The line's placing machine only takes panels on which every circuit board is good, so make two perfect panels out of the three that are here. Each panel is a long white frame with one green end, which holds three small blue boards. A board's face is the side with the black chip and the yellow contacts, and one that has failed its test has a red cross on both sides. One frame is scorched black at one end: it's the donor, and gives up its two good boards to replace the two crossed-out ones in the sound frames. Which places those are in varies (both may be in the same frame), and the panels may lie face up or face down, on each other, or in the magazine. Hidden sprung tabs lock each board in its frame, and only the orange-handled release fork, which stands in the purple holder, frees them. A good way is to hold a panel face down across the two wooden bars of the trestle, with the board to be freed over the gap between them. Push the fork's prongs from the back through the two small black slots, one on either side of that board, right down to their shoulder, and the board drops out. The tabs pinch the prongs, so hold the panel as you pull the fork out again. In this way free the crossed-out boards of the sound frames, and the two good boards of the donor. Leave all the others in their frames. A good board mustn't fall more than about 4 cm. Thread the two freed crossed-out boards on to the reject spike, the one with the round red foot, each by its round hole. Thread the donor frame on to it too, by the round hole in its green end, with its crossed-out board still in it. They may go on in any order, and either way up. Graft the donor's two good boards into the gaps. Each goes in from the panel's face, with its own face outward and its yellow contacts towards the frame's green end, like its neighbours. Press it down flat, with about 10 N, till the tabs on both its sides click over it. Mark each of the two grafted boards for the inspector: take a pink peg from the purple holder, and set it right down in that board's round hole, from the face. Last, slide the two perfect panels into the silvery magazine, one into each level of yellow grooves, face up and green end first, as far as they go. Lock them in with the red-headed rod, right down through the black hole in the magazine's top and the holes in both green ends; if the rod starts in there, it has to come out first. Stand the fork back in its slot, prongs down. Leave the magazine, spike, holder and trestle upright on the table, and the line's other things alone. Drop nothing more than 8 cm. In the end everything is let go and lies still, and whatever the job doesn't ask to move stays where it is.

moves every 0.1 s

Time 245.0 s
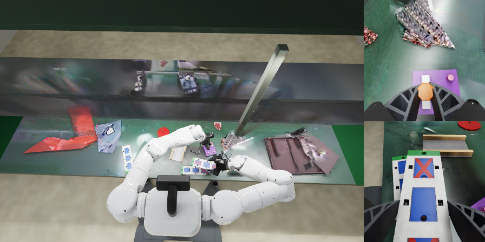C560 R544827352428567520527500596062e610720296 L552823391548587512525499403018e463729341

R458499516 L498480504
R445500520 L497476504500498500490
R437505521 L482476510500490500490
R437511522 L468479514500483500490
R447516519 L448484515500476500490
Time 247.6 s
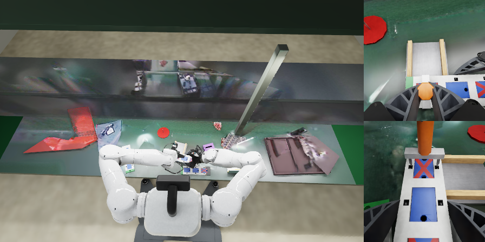C560 R507839367428567519526500597062e590733322 L489820373513587548596500474018e406736333

L501505500
L501505499
L500505498
L500504498
L500504498
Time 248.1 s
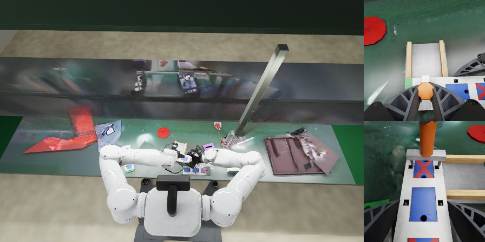C560 R507839367428567519526500597062e590733322 L490820374513586549596500474018e407736333

L500504497
L499504497
L499504497
L499504497
L499504497
L499504497
L499504497
L499504497
L499504497
L500504497
L500499497
L500495497
L500497497
L501499500
L501501501
L500503501
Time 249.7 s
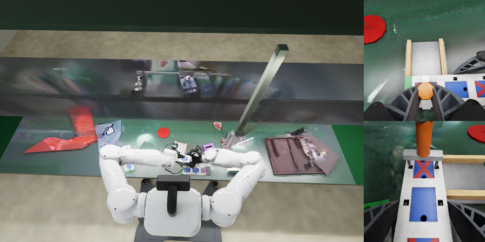C560 R507839367428567519526500597062e590733322 L489820373513587548596500474018e407736333

L500504501
L501504500
L501503500
hold
hold
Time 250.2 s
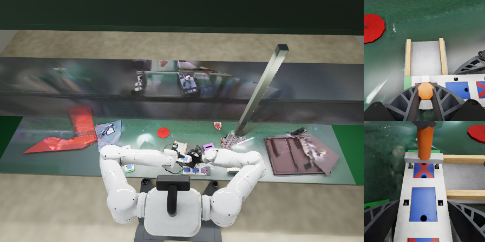C560 R507839367428567519526500597062e590733322 L490821373513587548596500474018e407737333

hold
L500504500
L500508500
L500510499
L500510499501499500490
L500506501
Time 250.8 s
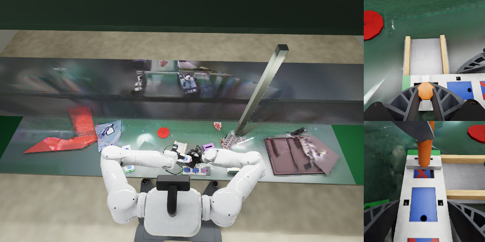C560 R507839367428567519526500597062e590733322 L490825373513586549597500474018e408738333

L500502502
L500499502
L500497501
L500494501
L500492501
L500487502
